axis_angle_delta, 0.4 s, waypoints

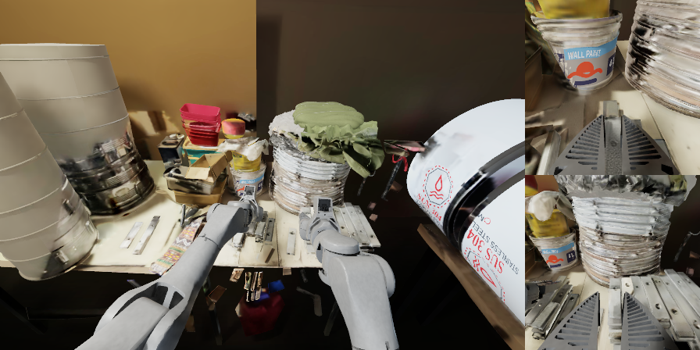R 600 -139 156, 87 -6 -49, -7 -100 0, 38. L 763 59 40, 78 -11 -62, -14 -99 0, 28. Base. Camera 51 27 670, 85 0 -53, 1 -100 1

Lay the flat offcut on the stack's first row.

right position: 0.0 0.0 0.0; gripper: 4.0
left position: -0.1 0.0 -0.1; rotation: -0.40 0.87 0.28 0.1; gripper: 4.3
